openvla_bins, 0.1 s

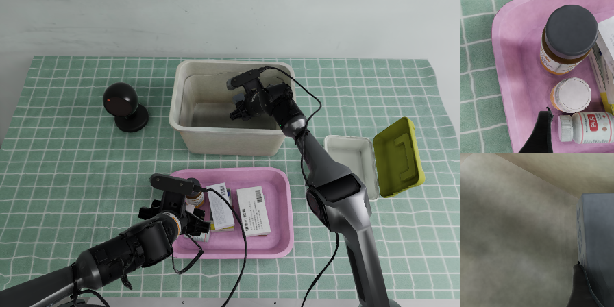R 47 -131 960, -25 -1 97, 87 -44 22, 33. L -104 130 739, 10 -3 99, 98 20 -10, 60. Camera 862, 0 -46 -89

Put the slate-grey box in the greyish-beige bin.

128 130 131 128 128 128 69 128 128 128 128 128 128 153
